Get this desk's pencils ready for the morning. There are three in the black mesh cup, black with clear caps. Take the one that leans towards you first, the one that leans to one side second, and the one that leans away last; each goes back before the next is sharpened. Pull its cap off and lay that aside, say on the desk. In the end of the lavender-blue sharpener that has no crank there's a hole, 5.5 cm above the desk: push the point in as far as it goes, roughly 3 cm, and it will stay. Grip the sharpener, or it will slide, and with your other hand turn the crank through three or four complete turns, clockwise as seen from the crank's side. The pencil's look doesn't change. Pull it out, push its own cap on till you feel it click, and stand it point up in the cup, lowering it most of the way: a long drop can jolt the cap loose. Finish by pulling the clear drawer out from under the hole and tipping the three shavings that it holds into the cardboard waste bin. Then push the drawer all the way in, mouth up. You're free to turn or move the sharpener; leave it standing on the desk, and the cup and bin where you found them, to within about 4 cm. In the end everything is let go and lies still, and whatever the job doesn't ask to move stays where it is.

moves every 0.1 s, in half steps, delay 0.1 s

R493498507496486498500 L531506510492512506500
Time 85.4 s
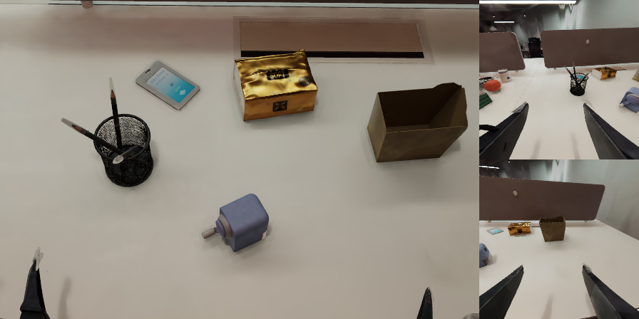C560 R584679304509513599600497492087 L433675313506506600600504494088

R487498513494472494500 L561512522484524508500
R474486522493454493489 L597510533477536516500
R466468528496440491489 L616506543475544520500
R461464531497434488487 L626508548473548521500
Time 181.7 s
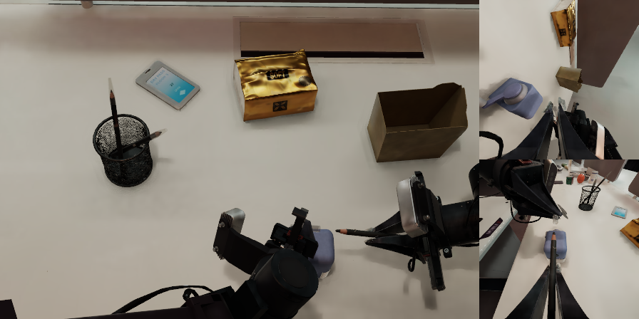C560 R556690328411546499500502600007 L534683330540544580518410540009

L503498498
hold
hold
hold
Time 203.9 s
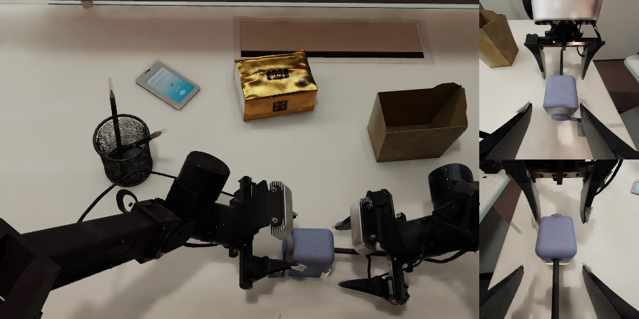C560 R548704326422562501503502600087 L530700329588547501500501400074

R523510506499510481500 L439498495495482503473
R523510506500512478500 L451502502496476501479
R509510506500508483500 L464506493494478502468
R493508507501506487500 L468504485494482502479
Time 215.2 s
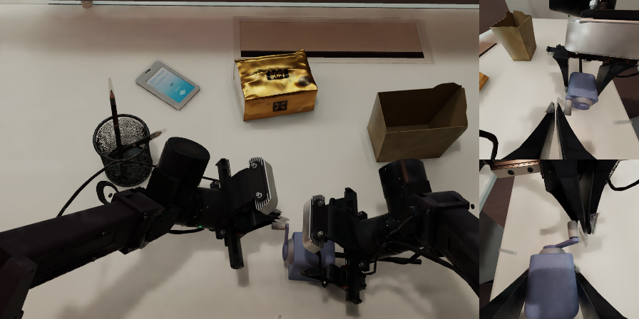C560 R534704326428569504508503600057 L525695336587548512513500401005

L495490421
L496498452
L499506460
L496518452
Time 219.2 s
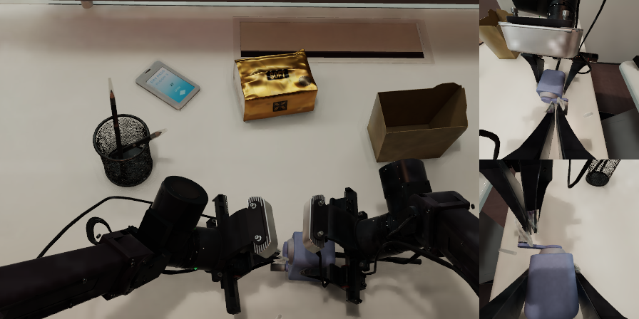C560 R534704326428569504508503600057 L524695319587549510512498401005

L499542477
L499560481
L502558499
L500546510
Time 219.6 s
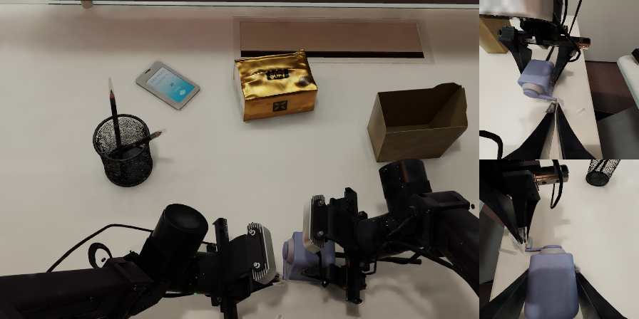C560 R534704326428569504508503600057 L524703315587549510512498401005

L500524510
L500516514
L501514519
L500516522
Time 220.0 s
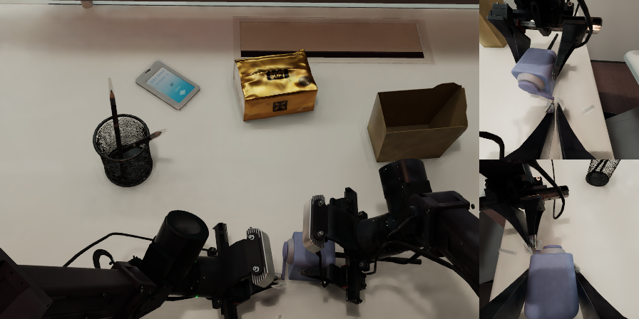C560 R534704326428569504508503600057 L524709316587549511513498401005

L502510518
L502508513
L502508513
L500508514
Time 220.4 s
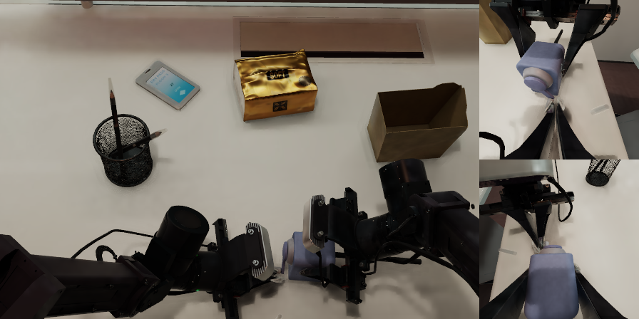C560 R534704326428569504508503600057 L524711319587549511514498401005

L500508514
L501504509
hold
hold
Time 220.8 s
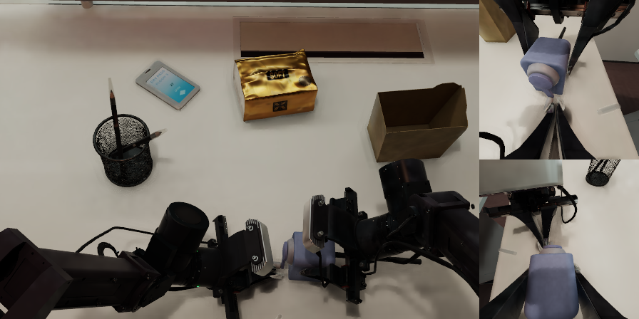C560 R534704326428569504508503600057 L524713321587549511514498401005

hold
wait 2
R500500500500500500520 L493500497
R500500500500500500520 L488500496
R513496501499498503514 L475496495
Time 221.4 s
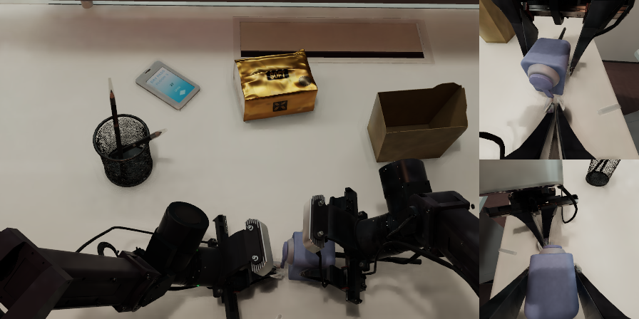C560 R534704326428569504508503600068 L524713321587549511514498401005

R528492503501498504500 L466488496
R547488505501496509500 L470480470502488496507
R555486504502492511500 L477478441501476494507
R555484499501492512493 L491476433502468492514
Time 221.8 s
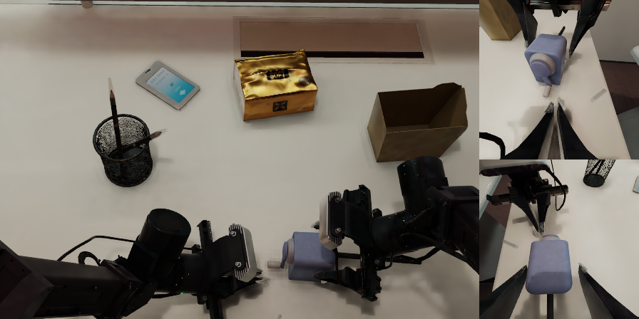C560 R541702327426567503507503600075 L518712317586548515517499402009

R547486495501490512493 L500474450503468491510
R538488496501492512500 L500480464504470492506
R519494497500494507500 L499486484501478494500
R509494496501496504481 L498488487501482494510
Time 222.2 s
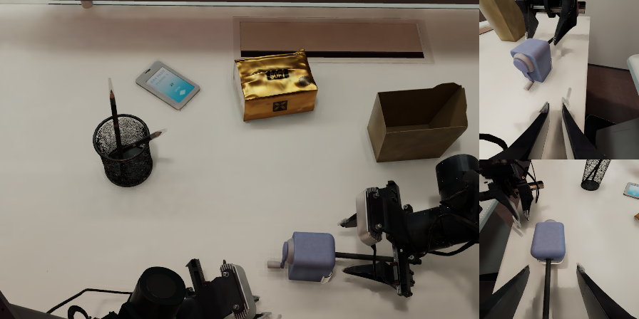C560 R550700328421562501504503600069 L518709305585545528532500405021

R508494497501496504481 L497490485501482497509
R508496497499496506489 L498490479501484497505
R509498499499496506500 L495490486501484497500
R506498498 L496492491501486497500
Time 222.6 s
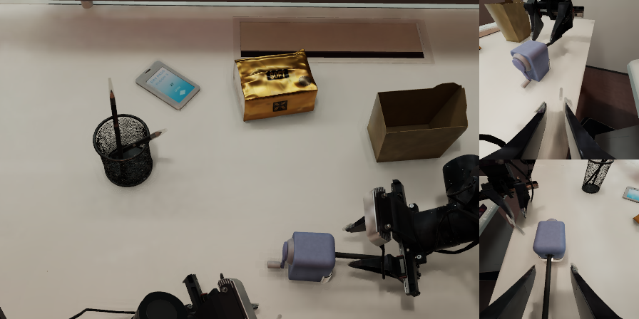C560 R551699328420560500502503600051 L518707301583543535539500408030

R506496498 L496494491501488497500
R506496498501498504500 L496494491501488497500
R506498498 L496494491501488497500
R503498498 L498492494502490496500
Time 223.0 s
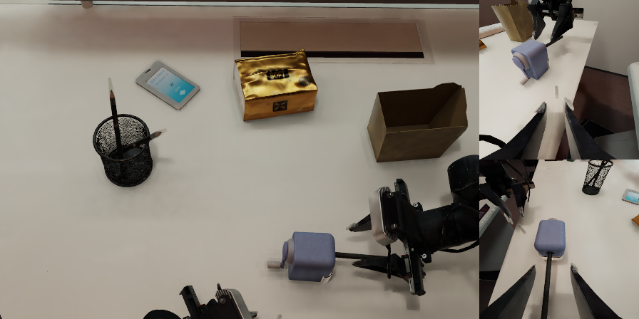C560 R553698328419558499500502600051 L518707298582542539543500410030

L497494499501492497500
L496496505501494497500
L496498505
L496498505
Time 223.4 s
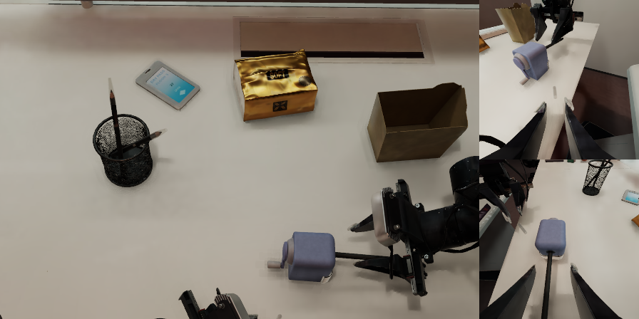C560 R553698328418558499500502600051 L518706298582541541545500411030

L495500503
L495500503
L495500503
L495500503
L496500505
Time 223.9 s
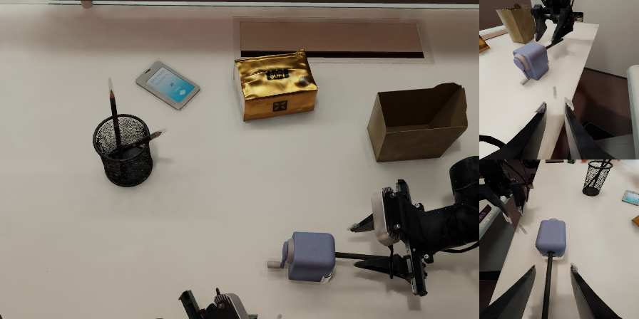C560 R553698328418558499500502600051 L518706298581541541545500411030

L498498504
L498498504
hold
L498498504
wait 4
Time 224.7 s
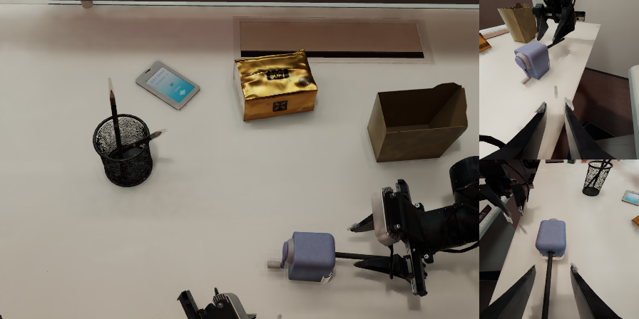C560 R553698328418557499500502600051 L518706298581541542546500411030

hold
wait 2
R498508497500502500490 L509514506
R496516493500504500490 L518526512
R492524491500504500481 L528530517
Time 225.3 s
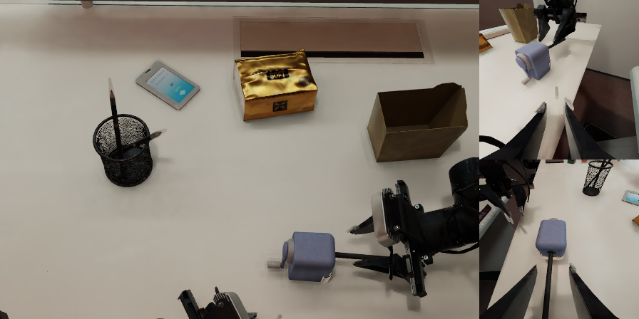C560 R553699327418557499500503600044 L518707299581541543547500412030

R488524493503506501486 L536524521
R484520498503504501491 L538512520
R481514503 L536506517
R486506505 L520504508
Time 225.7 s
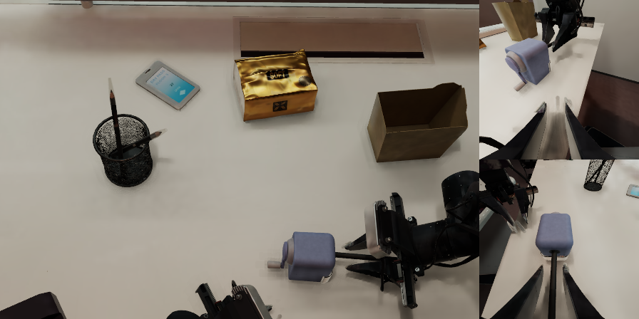C560 R551704326418557501503503600027 L525711303581540543547500412030

R494502502 L507510500
R498498501500502500474 L501510494498502504471
R500498500500502500473 L501508494498502504471
R500498500500502500486 L499508496498500504483
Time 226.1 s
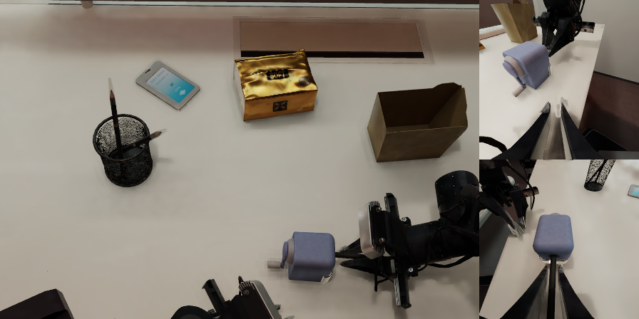C560 R550705326418557501503503600011 L526711304581540543547500412013

R500498500502500499494 L501506497499500503492
R500498500502500499494 L501506497499502503492
R500498500502500499494 L499506496499502503492
L501506494
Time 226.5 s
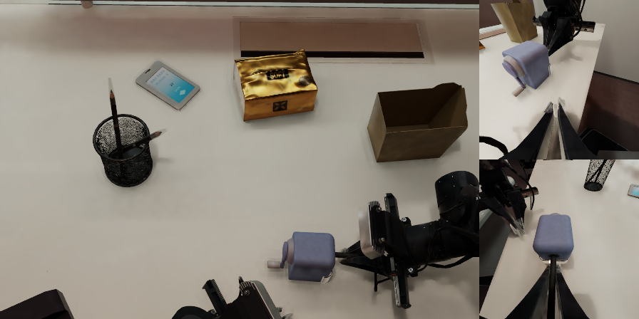C560 R550705326418557501503503600007 L526711304581540543547500412009

L501506497
R510498500 L499492496
R520500501 L499476496
R533502499 L499464496
R538502499 L501466494
R537504497 L501482494
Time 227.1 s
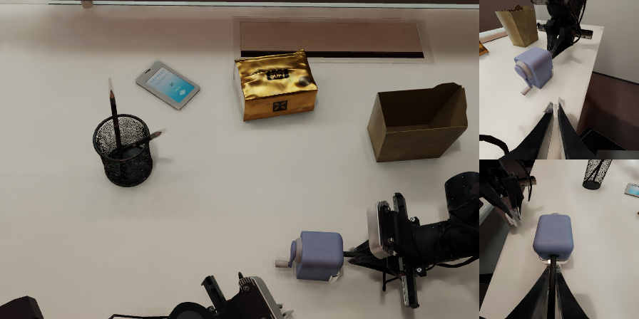C560 R554705326418557502504502600007 L526705304581540543547500412009

R532504498 L501498497
R527504497 L501506497
R517504496 L501504497
R514504495
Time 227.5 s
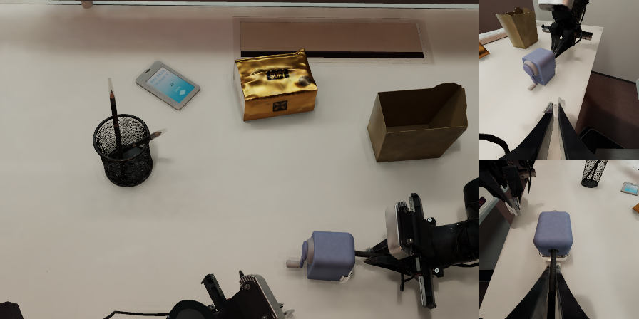C560 R559705326418557502504501600007 L526704304581540543547500412009

R514504495
R517504496
R517506496
R517506496
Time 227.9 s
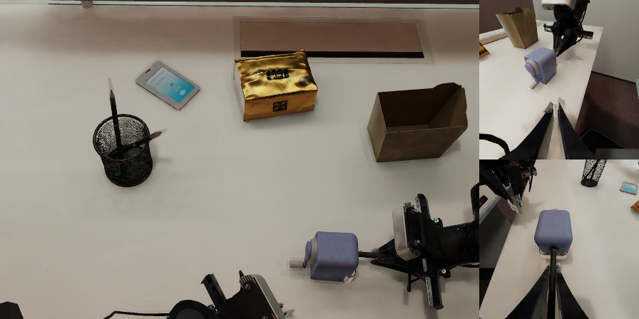C560 R562705326418557502504501600007 L526704304581541543547500412009

R514506495
R509506496
R505506497
R502506496
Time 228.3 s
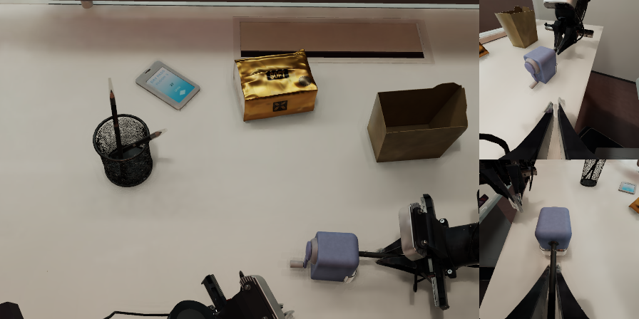C560 R563705326417556503504501600007 L526704303581541543547500412009

R502506496
R502506496
R502506496
R502506496
R501504497
hold
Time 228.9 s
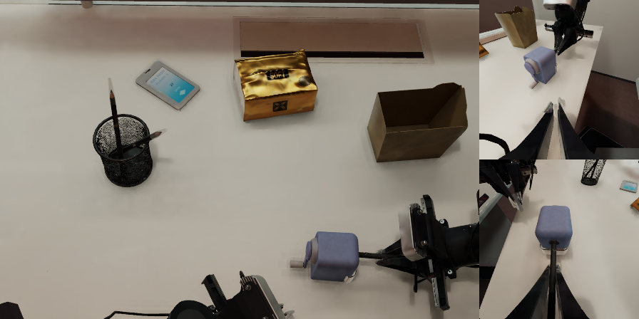C560 R564705326418557502503501600007 L526704303581541543547500412009

hold
R511502498
R519500499
R528500498
R528498498
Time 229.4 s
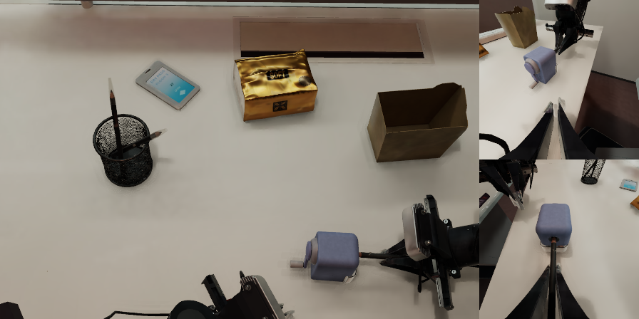C560 R566705326418557502503502600007 L526704303581541543547500412009

R524498496
R513498498
R511500498
R513500498
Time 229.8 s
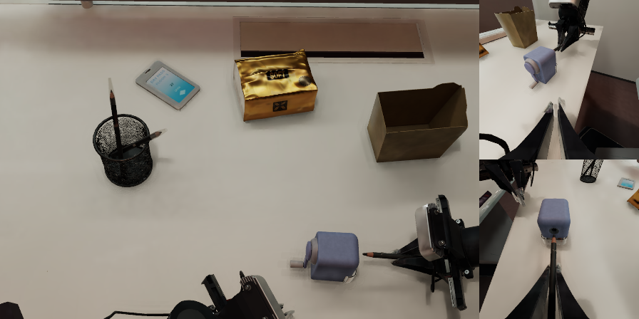C560 R570705326418557502503502600007 L526704303581541543547500412009

R515500497
R515498497
R515498497
R511500498
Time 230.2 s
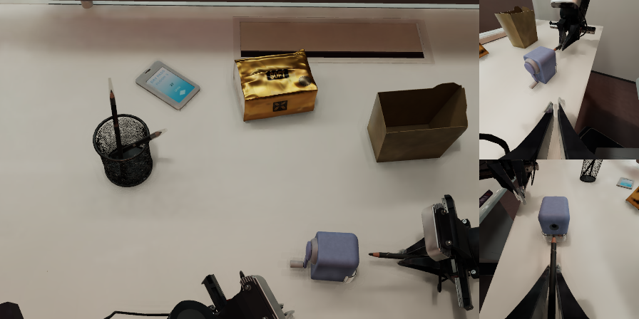C560 R572705326418557502503502600007 L526704303581541543547500412009

R503500498
hold
hold
R486464500498500504494 L503488505492490491492
R468428500498500508494 L507478507483480482492
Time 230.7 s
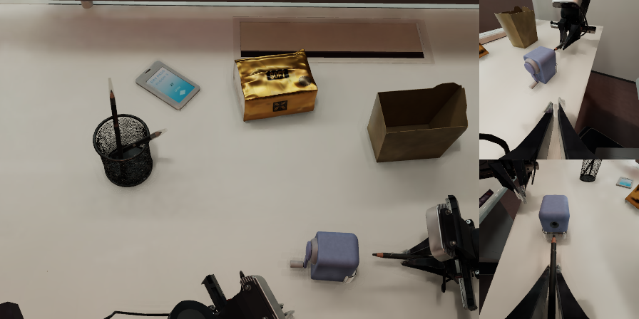C560 R573704325418557502503502600007 L526704303581541543547500412009

R441422501500502510494 L509464513471468471492
R423434504501504512494 L511450519464460461492
R417452505501504512494 L511444524461454456492
R419460509501504512494 L511446524461452456492
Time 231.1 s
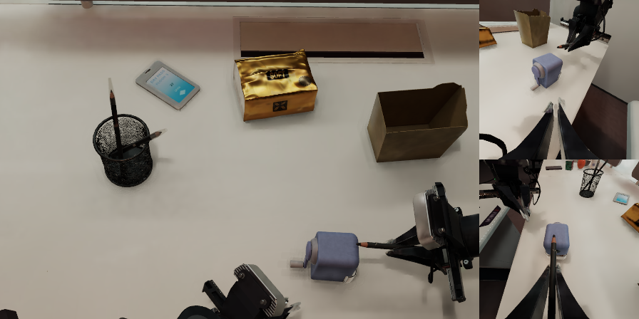C560 R563693325416554501502502600007 L529699305578536551561477424009

R452476508501504509494 L508450526459452458492
R483494507499504506494 L506456527459452458492
R501500504 L501466531459452458492
L501472533459454458492
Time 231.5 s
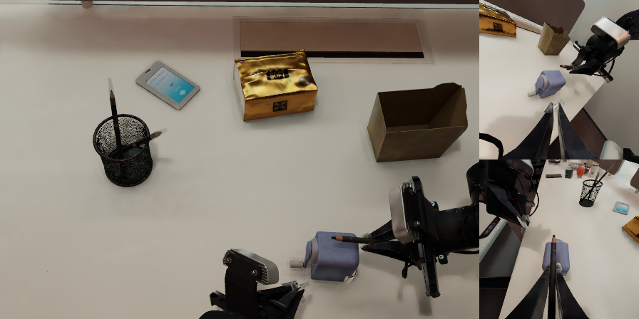C560 R555690326414551501503502600007 L531690309570531565569446452009

L497478538459454460492
L496486541459454460492
L493492543459452460492
L492496546459452460492
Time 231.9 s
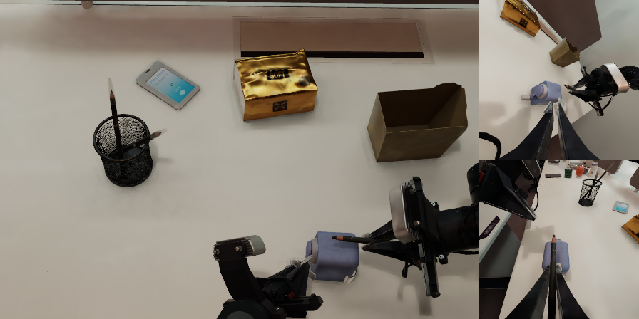C560 R555690326414551501503503600007 L532685316558532575561422486009

L492496546459452460492
L491496547459452460492
L490498546459452460492
L488498547459452460492
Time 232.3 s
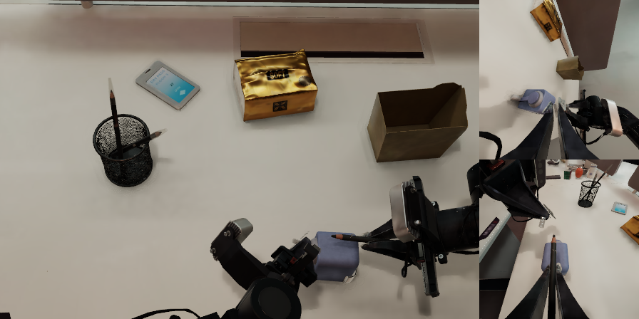C560 R554690326414550502504502600007 L533683324545538581538410522009

L489502529473468475492
L487506513489484491492
L491506504497494499492
L492502503
